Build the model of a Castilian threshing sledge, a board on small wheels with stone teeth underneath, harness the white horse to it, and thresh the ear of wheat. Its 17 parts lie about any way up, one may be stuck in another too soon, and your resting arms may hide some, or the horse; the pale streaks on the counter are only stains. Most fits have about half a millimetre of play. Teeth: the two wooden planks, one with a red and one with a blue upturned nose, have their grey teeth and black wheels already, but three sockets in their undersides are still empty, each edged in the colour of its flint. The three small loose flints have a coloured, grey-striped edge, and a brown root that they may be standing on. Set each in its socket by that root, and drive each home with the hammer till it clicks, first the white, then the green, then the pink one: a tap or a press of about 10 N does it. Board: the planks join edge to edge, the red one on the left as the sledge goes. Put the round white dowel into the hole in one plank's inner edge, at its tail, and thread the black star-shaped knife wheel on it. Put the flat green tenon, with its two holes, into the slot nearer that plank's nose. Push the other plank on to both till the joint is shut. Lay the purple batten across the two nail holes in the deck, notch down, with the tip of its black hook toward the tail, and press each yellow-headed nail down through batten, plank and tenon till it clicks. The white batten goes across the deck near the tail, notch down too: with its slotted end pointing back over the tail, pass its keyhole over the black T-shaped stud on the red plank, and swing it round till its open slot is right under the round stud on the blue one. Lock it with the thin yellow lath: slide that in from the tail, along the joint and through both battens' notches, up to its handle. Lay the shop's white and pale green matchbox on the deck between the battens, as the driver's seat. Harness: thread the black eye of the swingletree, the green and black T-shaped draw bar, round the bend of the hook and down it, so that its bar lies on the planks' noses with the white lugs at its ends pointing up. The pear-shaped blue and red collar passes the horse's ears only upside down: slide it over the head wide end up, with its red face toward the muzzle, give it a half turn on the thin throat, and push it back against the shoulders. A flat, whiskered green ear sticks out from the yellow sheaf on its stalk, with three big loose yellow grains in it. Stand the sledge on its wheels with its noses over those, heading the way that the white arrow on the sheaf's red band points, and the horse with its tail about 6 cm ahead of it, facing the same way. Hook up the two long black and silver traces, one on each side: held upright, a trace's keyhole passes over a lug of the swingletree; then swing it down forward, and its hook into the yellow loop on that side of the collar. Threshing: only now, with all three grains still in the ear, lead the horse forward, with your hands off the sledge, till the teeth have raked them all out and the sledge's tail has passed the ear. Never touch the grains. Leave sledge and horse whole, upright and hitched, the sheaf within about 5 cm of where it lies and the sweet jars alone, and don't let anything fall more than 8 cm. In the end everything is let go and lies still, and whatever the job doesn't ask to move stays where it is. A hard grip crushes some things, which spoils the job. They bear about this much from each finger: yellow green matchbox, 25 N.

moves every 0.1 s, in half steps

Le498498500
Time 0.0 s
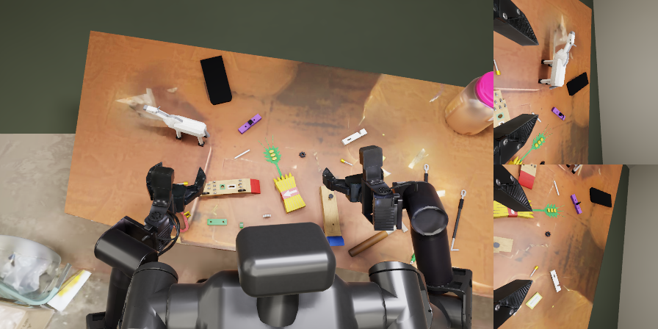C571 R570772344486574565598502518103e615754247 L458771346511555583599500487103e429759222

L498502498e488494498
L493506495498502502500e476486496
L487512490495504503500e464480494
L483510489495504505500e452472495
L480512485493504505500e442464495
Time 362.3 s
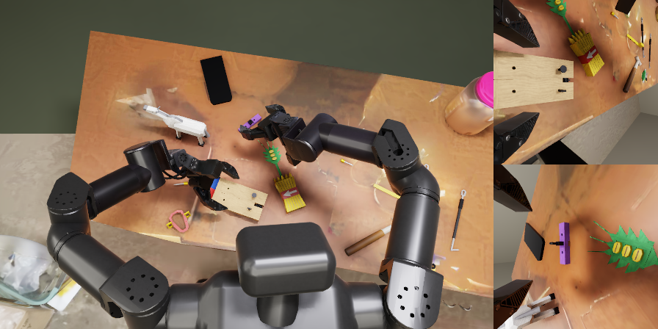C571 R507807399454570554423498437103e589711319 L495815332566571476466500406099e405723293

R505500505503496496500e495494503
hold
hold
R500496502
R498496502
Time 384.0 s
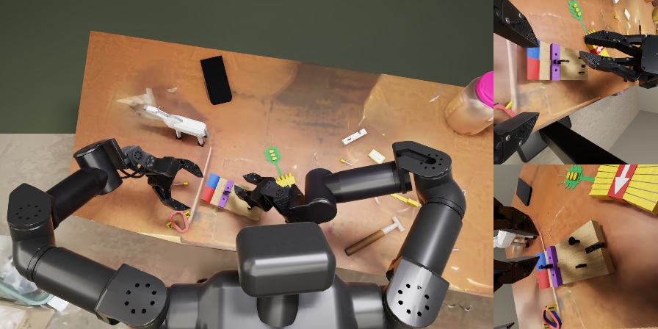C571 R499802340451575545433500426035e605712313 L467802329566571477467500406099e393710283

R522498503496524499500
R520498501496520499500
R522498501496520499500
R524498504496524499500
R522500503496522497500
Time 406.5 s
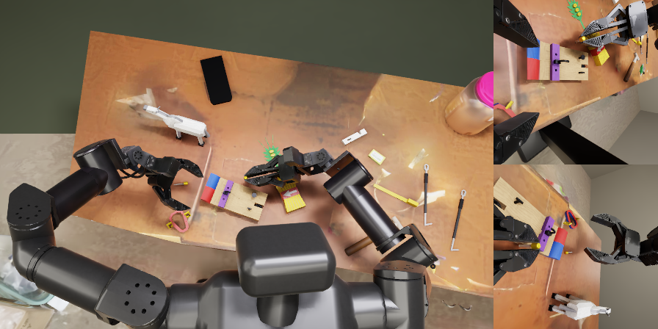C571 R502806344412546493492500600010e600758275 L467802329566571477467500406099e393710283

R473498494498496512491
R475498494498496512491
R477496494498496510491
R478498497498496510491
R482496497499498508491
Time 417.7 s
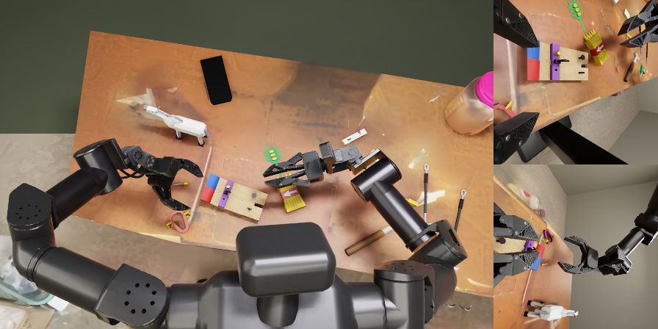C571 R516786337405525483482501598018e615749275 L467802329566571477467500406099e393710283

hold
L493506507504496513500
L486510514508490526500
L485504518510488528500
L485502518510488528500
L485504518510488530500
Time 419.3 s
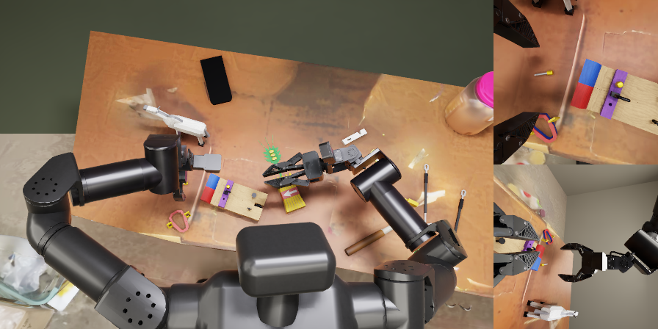C571 R516786337405525482482501598018e615749275 L453810342498600500499500400099e402703298

L503506509500498514500
L489508506499492520500
L497508508499494518500
L497508508500494516500
L495508507499494518500
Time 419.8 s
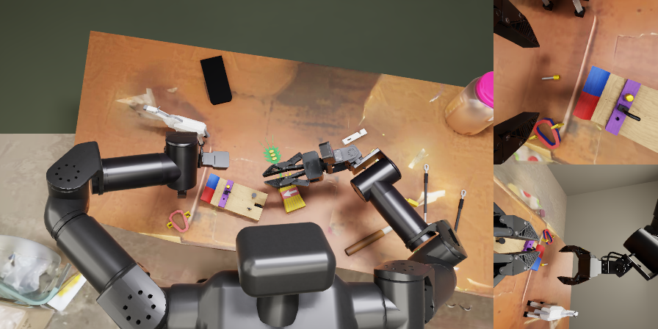C571 R516786337405525482482501598018e615749275 L450811345482598500505501400099e410705305

L497508508497494518500
L497508506498496514500
L498506502499498506500
L501506496
L501504496
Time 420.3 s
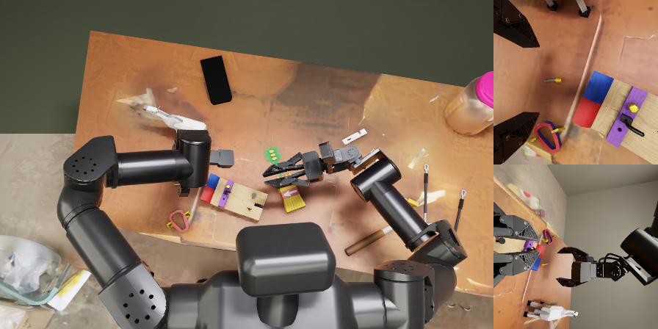C571 R516786337405525482482501598018e615749275 L450812346474597499507501400099e416707309

hold
hold
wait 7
L502520502500496500460
L504540503500494500460
L503532496498496500460
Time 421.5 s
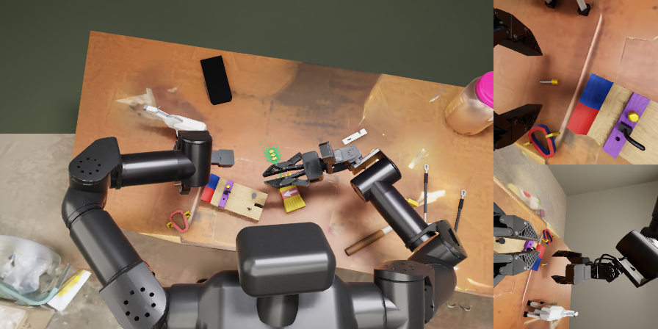C571 R516786337405525482482501598018e615749275 L450816346474597498510501401071e418710310

L503528494498496500460
L504528501500496500473
L505530497498496500483
L505524497498498500493
L502518498e511500506
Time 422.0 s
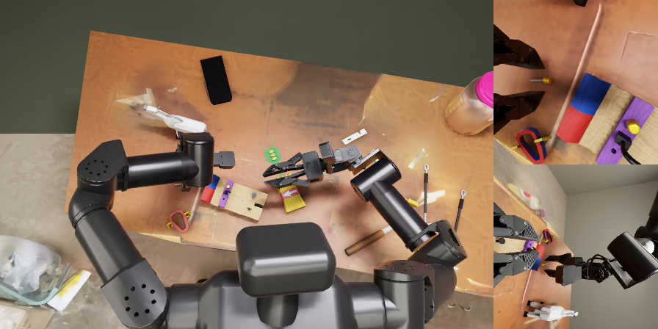C571 R516786337405525482482501598018e615749275 L450822346474597497513500401037e420714310

L500516498e509496507
L497508506
L497508506
L498512502
L498514500
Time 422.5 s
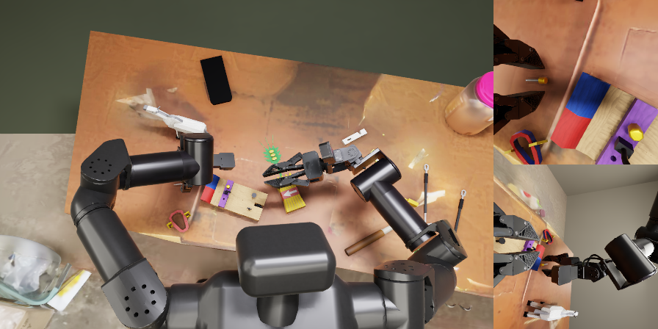C571 R516786337405525482482501598018e615749275 L450825346474597497513500401037e421714310

L498508498500500500463
L500504500500500500462
L500502500500500500472
L500500500500500500490
L500500500500500500490
L500500500500500500490
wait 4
L500470500
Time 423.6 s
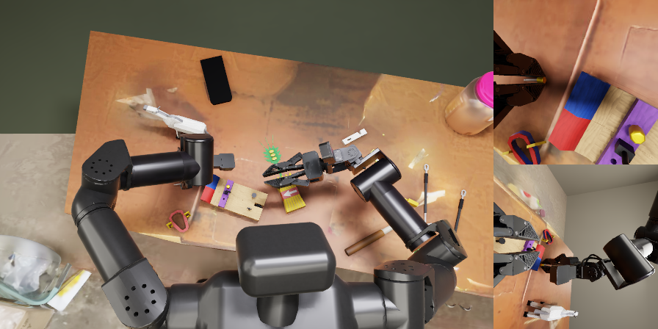C571 R516786337405525482482501598018e615749275 L450827346474597497514500401010e421715310

L500438500
L499418508
L498416510
L498448510
L498480510
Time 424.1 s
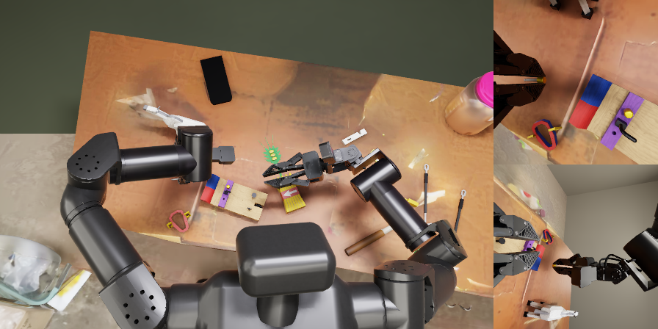C571 R516786337405525482482501598018e615749275 L451811346474597496513500401010e418706311

L498496502
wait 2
L511490496502494486490
L522480489504490472490
L522480487507488467490
L521484485505486466490
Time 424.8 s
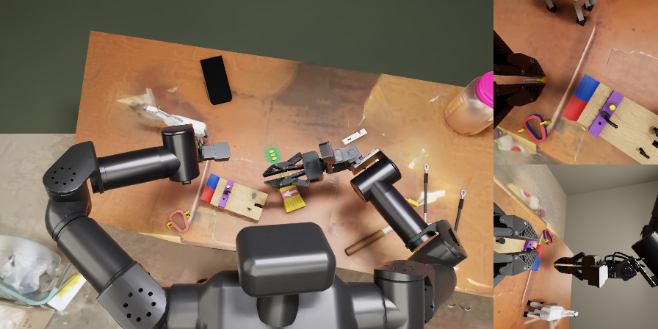C571 R516786337405525482482501598018e615749275 L455808344493600499520500402010e408707303

L521486483505486468490
L521488485507486469490e448500443
L523490483507488469490e451498440
L516488488509486469490
L519490485511486469490
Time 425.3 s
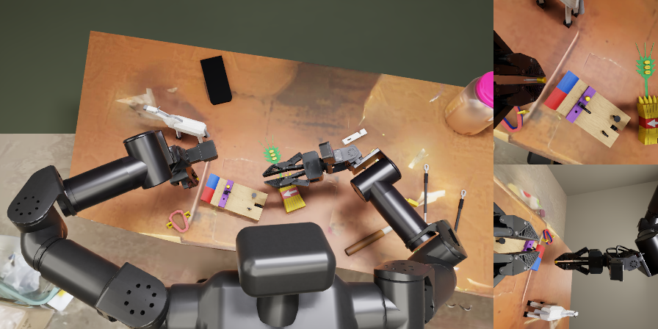C571 R516786337405525482482501598018e615749275 L463804342522597508531501405010e396707288

L515494480509486471490
L520496479509488469490
L517498482511488469490
L513500480511486471490
L516502478510486473490
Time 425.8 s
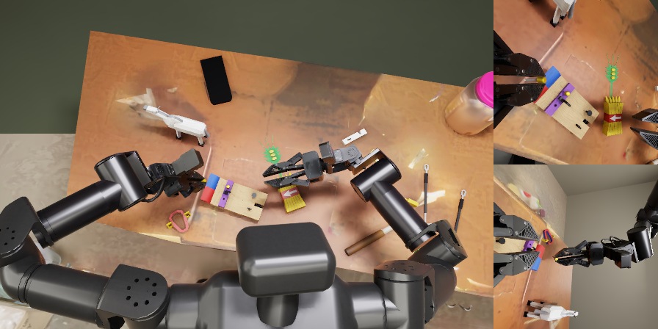C571 R516786337405525482482501598018e615749275 L469801340545587521540501408010e388707273

L518504476510488473490
L518508474511488471490
L516510476511488471490
L512514476510486473490
L514514476512486474490
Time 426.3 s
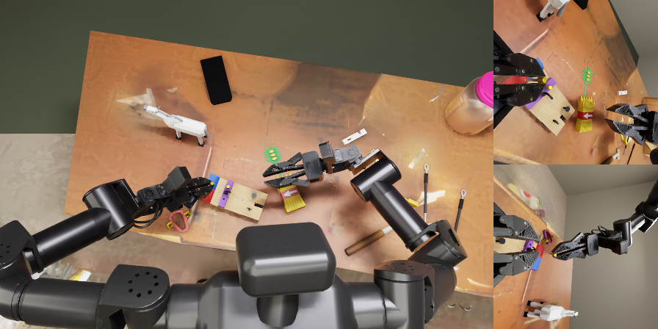C571 R516786337405525482482501598018e615749275 L476800337564566539551501414010e385708262

L518516474512488474490
L516520474512488476490
L520520475514488474490
L522520473514490476490
L520524475509492481490
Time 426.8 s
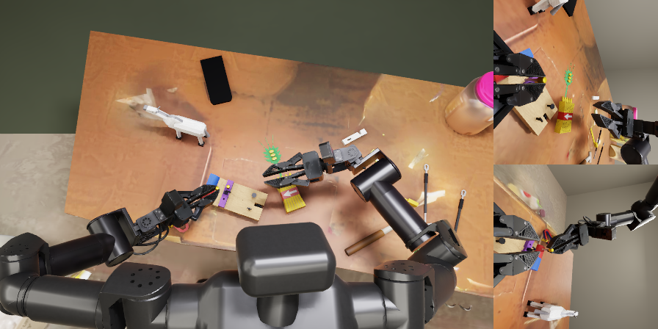C571 R516786337405525482482501598018e615749275 L481801334572543555560501420010e387715261

L517518480506494485490
L515514484508496487490
L512514486508496489490
L512516488506496489490
L514514488508496489490
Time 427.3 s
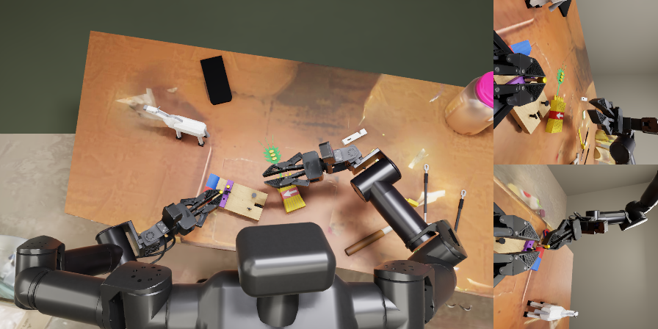C571 R516786337405525482482501598018e615749275 L484803332573529562564501423010e390724263

L512514490505496491490
L508510489
L503506494
hold
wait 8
L500504500
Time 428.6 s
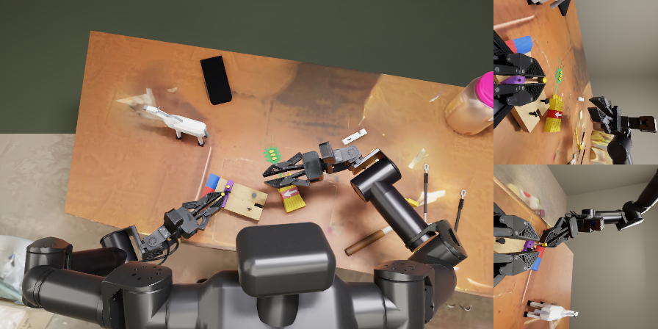C571 R516786337405525482482501598018e615749275 L485805330573526563565500424010e392728264

L500508500
L502512498
L502512498
L502508498
L500504500
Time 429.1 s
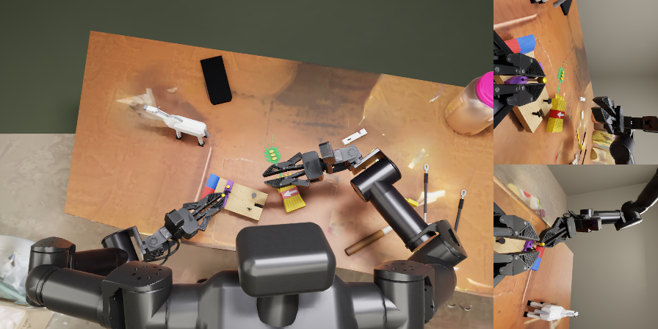C571 R516786337405525482482501598018e615749275 L485807330573526563565500424010e393729264

L500502500
L500504500
hold
L500502500
L500502500
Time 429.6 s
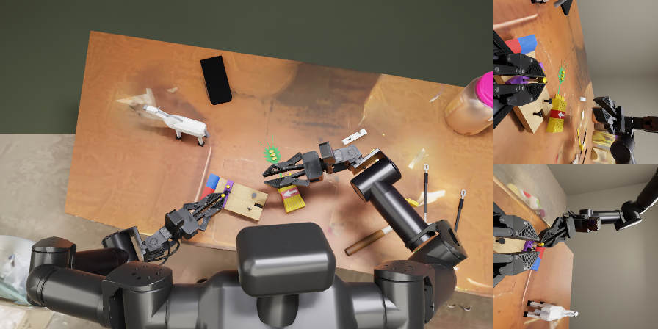C571 R516786337405525482482501598018e615749275 L485808330573526563565500424010e393730265

L500504500
hold
hold
L500502500
L500504500
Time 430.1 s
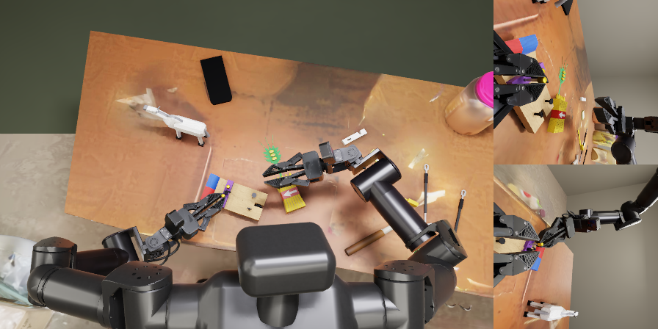C571 R516786337405525482482501598018e615749275 L485808330573526563565500424010e394730265

L500504500
L500504500
L500506500
L500508500
L500508500
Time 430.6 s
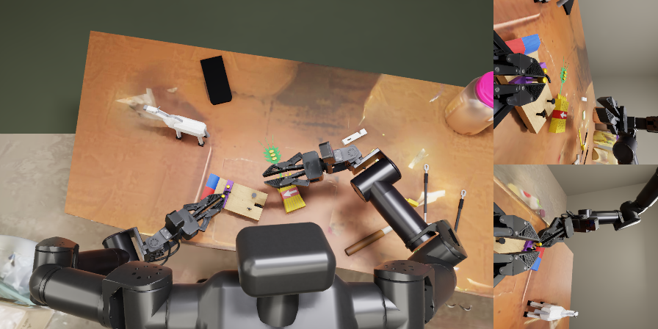C571 R516786337405525482482501598018e615749275 L485810330573526563565500424010e394731265

L500506500
L500506500
L500508502
L500508502
L500508500
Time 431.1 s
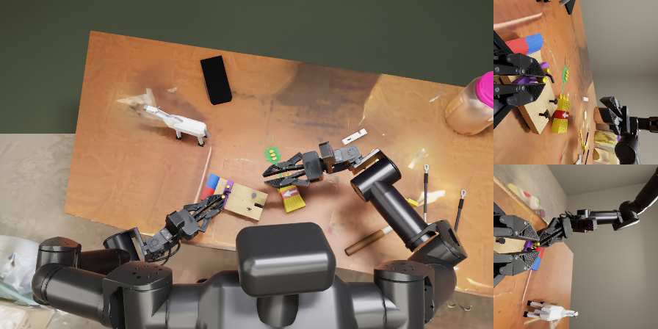C571 R516786337405525482482501598018e615749275 L485812330573526563565500424010e395733265

L500508500
L500508500
L500506502
L500502502
hold
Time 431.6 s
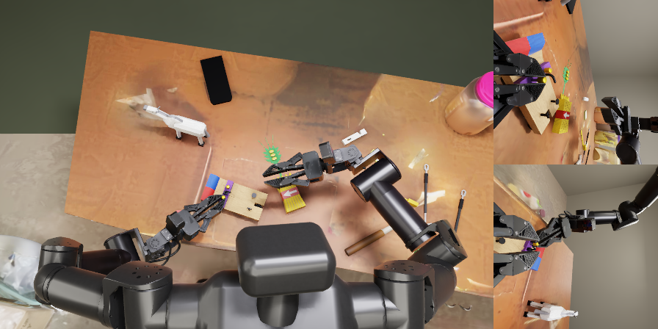C571 R516786337405525482482501598018e615749275 L485813330573526563565500424010e396734265

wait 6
L500500500500500500514
L500500500500500500509
L500500500500500500506
hold
hold
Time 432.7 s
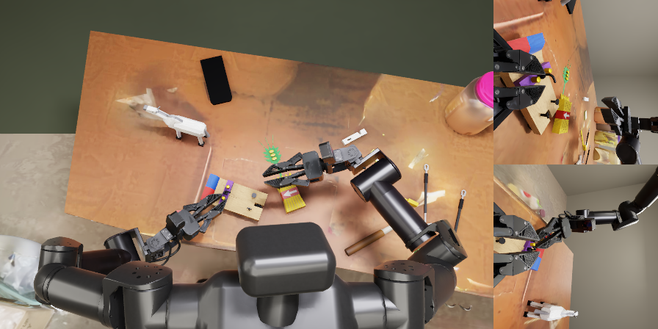C571 R516786337405525482482501598018e615749275 L485813330573526563565500424018e396733265

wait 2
L500486500
L500472500
L498456502
L497448504
L497444504
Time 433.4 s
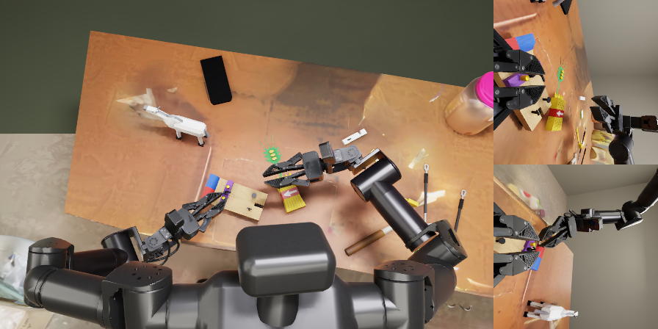C571 R516786337405525482482501598018e615749275 L485805330573526563565499424018e392728264

L499444504
L499464504
L497484506
L497496504
L500496502
L500496502
L500496502
L500496502
L500496502
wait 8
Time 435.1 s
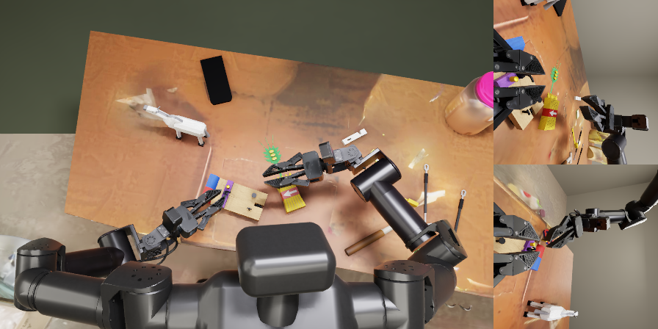C571 R516786337405525482482501598018e615749275 L485799330573526563565500424018e390723263

L502500500497514506500
L504502503492526511500
L496498512492528513500
L498494514494528513500
L498494514496528514500
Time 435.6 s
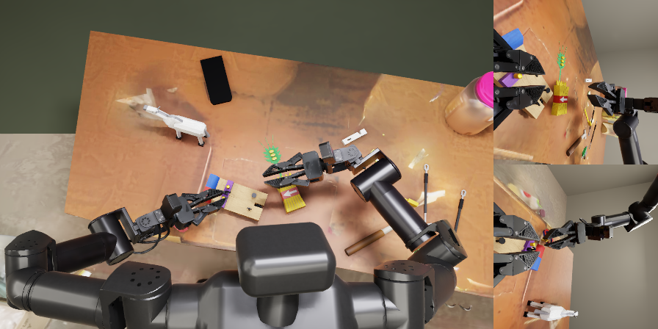C571 R516786337405525482482501598018e615749275 L486801329583538541545499411018e388718264

L500492514496530514500
L500494514498530514500
L500494516498528514500
L500498514498528516500
L504496515500530514500
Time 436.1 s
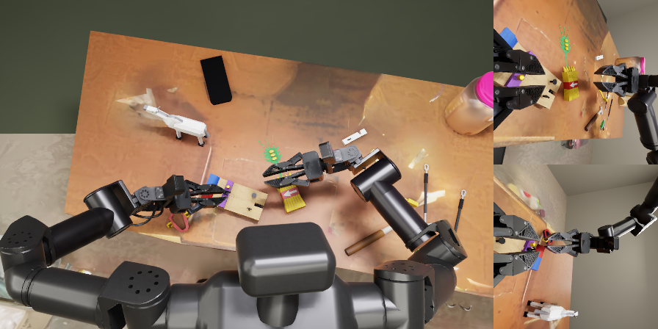C571 R516786337405525482482501598018e615749275 L486801329585550515518499402018e388715269

L504496515502530514500
L504496515502530514500
L504496513502530514500
L504498513502530514500
L504498513502530514500
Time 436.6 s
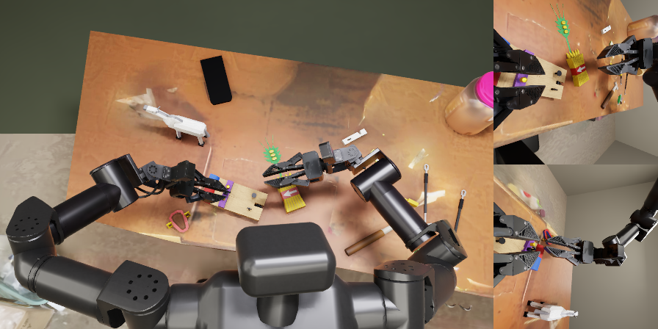C571 R516786337405525482482501598018e615749275 L486801330579560494493499400018e391715277

L506498513504530515500
L506496513506530515500
L504496511506530515500
L504498511506530515500
L504500511506530513500
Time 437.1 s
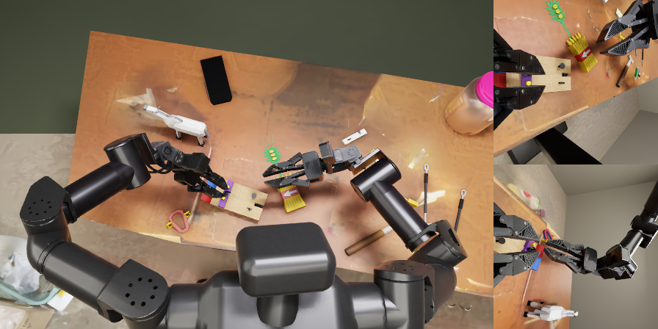C571 R516786337405525482482501598018e615749275 L486801332564572474463500407018e398715288

L507500509506530513500
L505500507508530513500
L507498507508530513500
L505500509508530513500
L505500509510532512500
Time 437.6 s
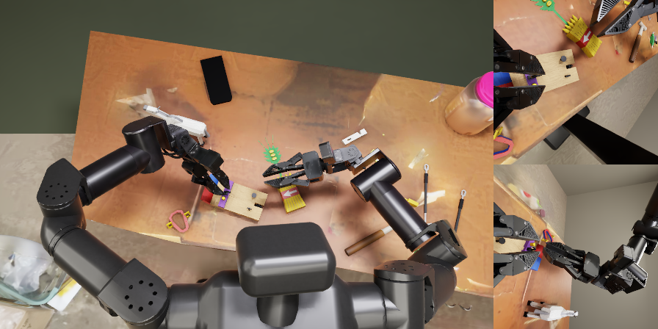C571 R516786337405525482482501598018e615749275 L486801333546581464439500421018e405715297

L505500507510532512500
L505500505510530512500
L505500507511530510500
L503500507511530510500
L503502507513530510500
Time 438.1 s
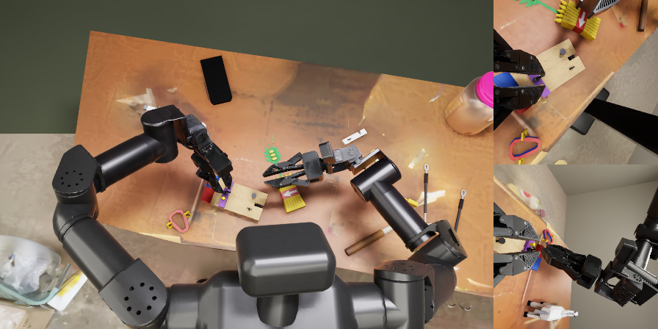C571 R516786337405525482482501598018e615749275 L486801334527589463419500441018e411713304

L505500505513532508500
L505500505513532508500
L503500507513530506500
L503500507513530506500
L501502506513530506500
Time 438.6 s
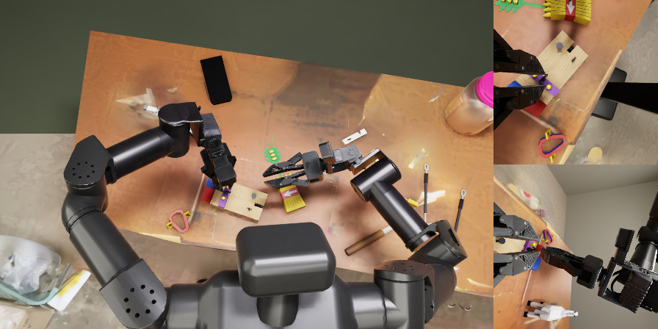C571 R516786337405525482482501598018e615749275 L486801336513594468407500464018e416712308

L505500505514530504500
L503500507516530504500
L503500505516532504500
L506500503514532502500
L505500505514530500500
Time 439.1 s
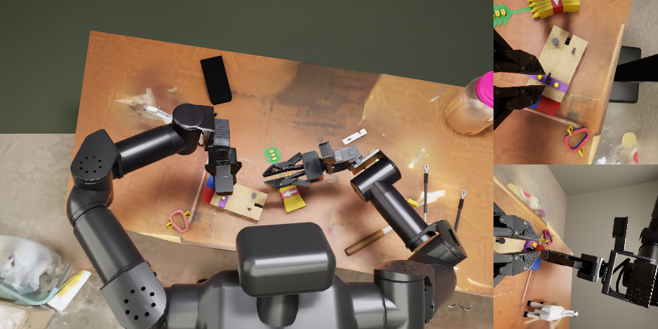C571 R516786337405525482482501598018e615749275 L487802338502598480400500492018e420710311

L505500505514530500500
L506500503514532500500
L506500503514532498500
L506500503514530498500
L503500505514530498500
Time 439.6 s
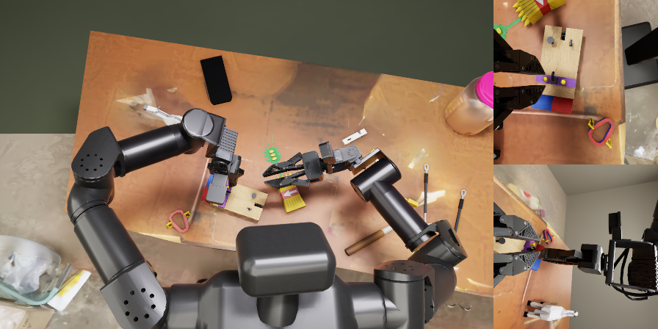C571 R516786337405525482482501598018e615749275 L487802339499600494402500520018e421708312

L503500505515530496500
L502498500509518497500
hold
hold
hold
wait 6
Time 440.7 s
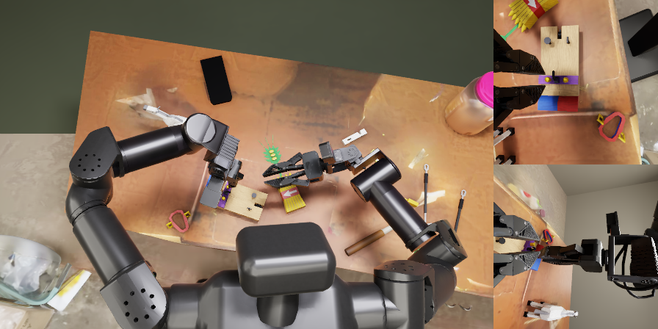C571 R516786337405525482482501598018e615749275 L488802340500600500406500533018e420707312

L500500500500500500482
L500500500500500500482
L500500500500500500488
hold
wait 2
L502508502
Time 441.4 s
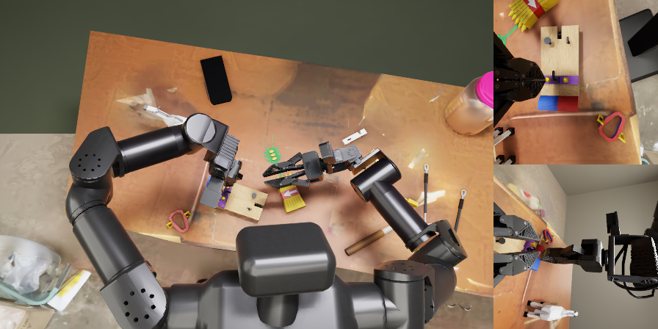C571 R516786337405525482482501598018e615749275 L488802340500600500406500533000e420707312

L502516502
L502522500
L503522496
L501522496
L501524496
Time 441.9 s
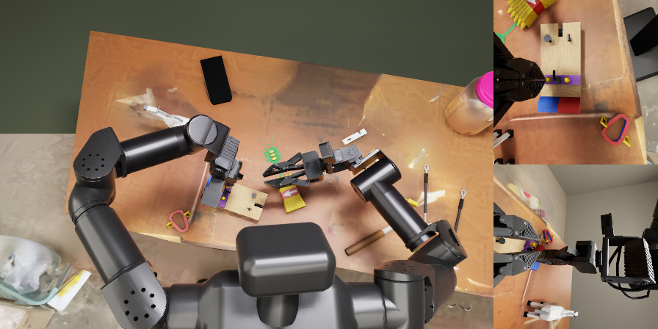C571 R516786337405525482482501598018e615749275 L488805341500600501406500533000e422709312

L501524494
L501524494
L501526496
L501524496
L501516496
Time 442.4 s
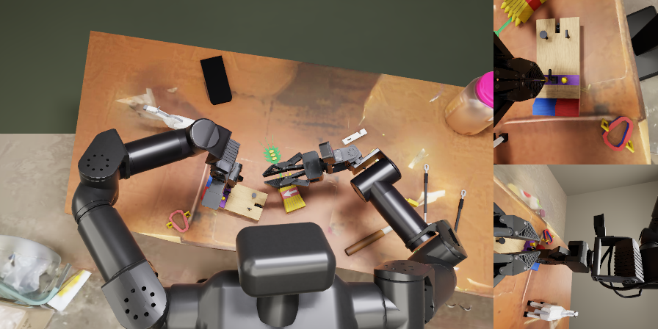C571 R516786337405525482482501598018e615749275 L488810341500600501406500533000e423711313

L501512496
L499510496
L499510496
L501510496
L500510498
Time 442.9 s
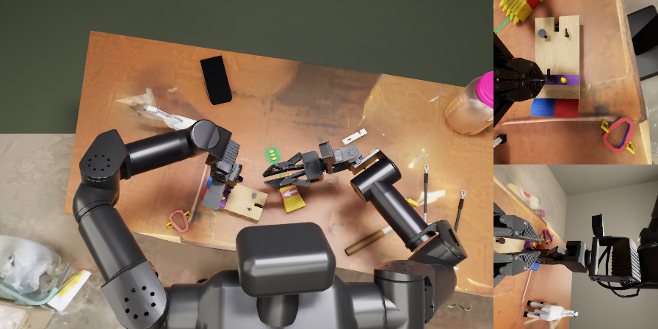C571 R516786337405525482482501598018e615749275 L488811341500600501406500533000e423711313

L501510496
L499510496
L501512496
L501512496
L499512494
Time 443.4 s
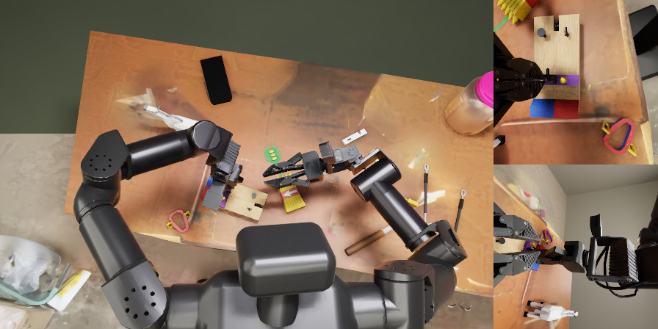C571 R516786337405525482482501598018e615749275 L488813341500600501406500533000e423712313

L499510496
L499512496
L499512496
L499510496
L497510495
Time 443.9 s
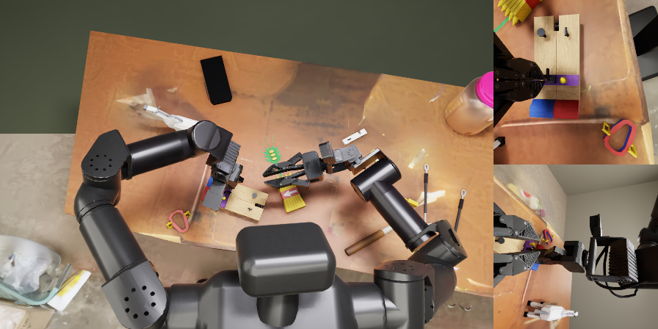C571 R516786337405525482482501598018e615749275 L489813341501600501406501534000e424712313

L497510495
L497510495
L497510495
L497510495
L497510495
L497510495
L497510495
L497510495
L497510495
L497510495
L497512495
L497514495
L497514495
L497516495
L494516497
L492518497
L500500500500500500500
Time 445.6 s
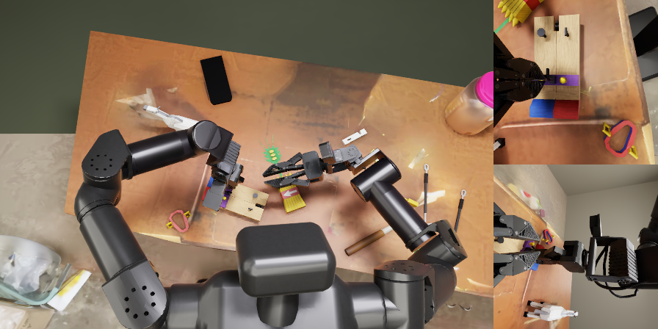C571 R516786337405525482482501598018e615749275 L489813341501600501406501534000e424712313

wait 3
L498500500
L498498500
L500494500
L500492498
L500468500
L500444500
L494458489
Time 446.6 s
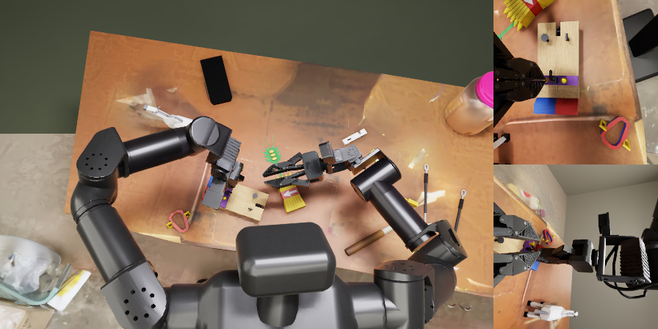C571 R516786337405525482482501598018e615749275 L489806340501600500406501534000e422709313

L488482476
L485498467
L491500480
L493502483500498502500
L493502481
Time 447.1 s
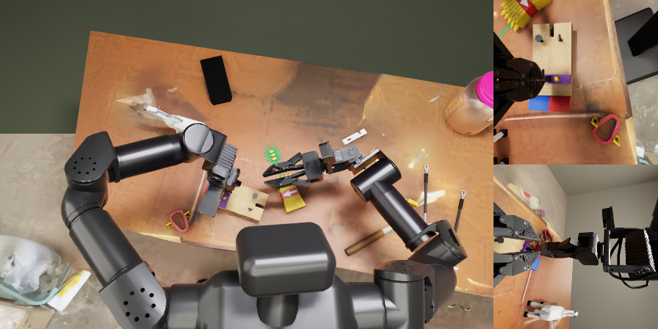C571 R516786337405525482482501598018e615749275 L487804335501600502406500533000e417708310

L494504477
L493502481
L493502483
L495502483
L495504483
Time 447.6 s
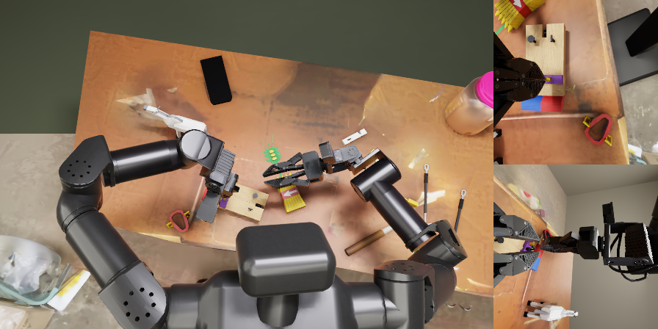C571 R516786337405525482482501598018e615749275 L486804332501600501406500533000e415708308

L496504489
L497502493
hold
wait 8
L500508500
L502516500
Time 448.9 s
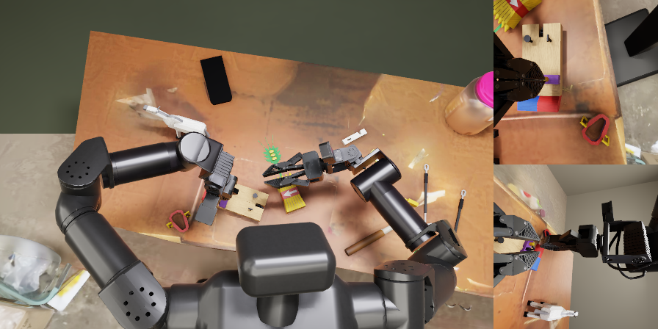C571 R516786337405525482482501598018e615749275 L485805330500600501406500533000e414709308

L502516500
L502516498498500500500
L502518500
L502514500
L502514498
